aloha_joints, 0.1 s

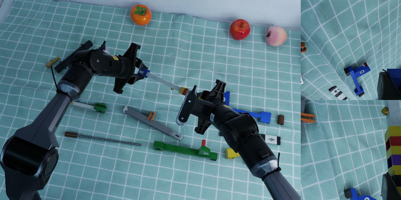R joints 31 89 -72 -3 33 -52, 377 -73 230, 63 32 -71, 78 -24 58, 18. L joints -12 107 -93 -32 51 -66, 454 102 200, 39 -50 -77, 78 -26 57, 24. Camera -5 3 1022, 41 6 -91, 15 -99 0
[-0.205, 1.872, -1.627, -0.557, 0.888, -1.154, 0.24, 0.538, 1.554, -1.252, -0.045, 0.571, -0.900, 0.18]

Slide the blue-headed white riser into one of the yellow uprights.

[-0.189, 1.881, -1.648, -0.554, 0.911, -1.143, 0.00, 0.530, 1.551, -1.246, -0.029, 0.572, -0.910, 0.00]
